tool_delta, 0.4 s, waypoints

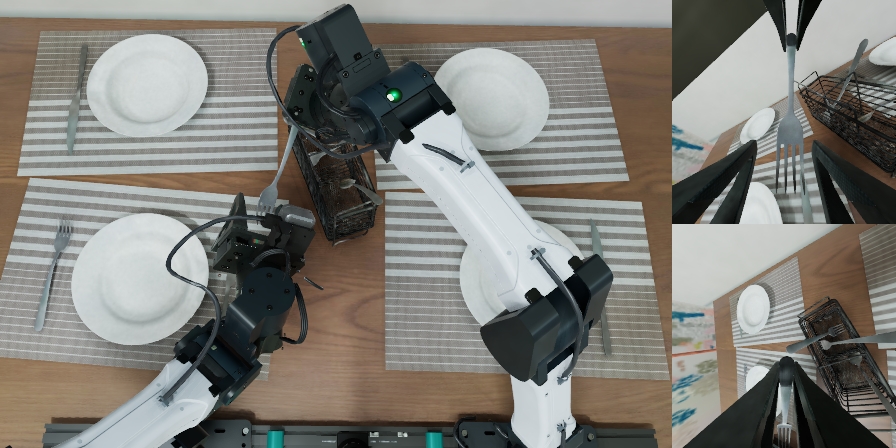R -27 658 398, -41 79 46, 86 50 -11, 13. L -86 719 277, -6 21 97, 85 52 -6, 57. Camera 907, 2 94 34, 100 -2 0

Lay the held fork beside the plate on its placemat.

R501499500500500500487 L514504507497503499501
